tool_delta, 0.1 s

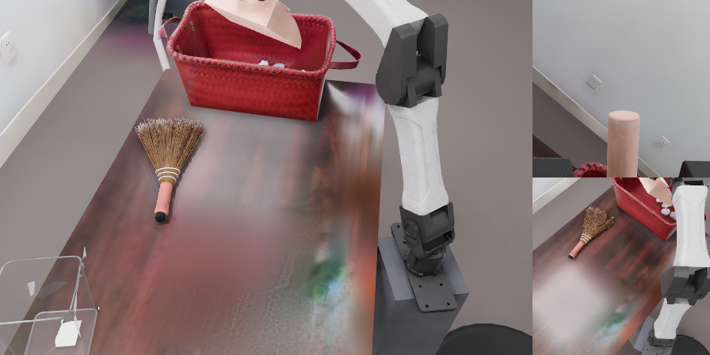R -68 500 981, -96 25 10, -8 -62 78, 17. Camera 837, 0 73 68, 100 0 0

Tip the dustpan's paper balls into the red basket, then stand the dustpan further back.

R492491504504501507483
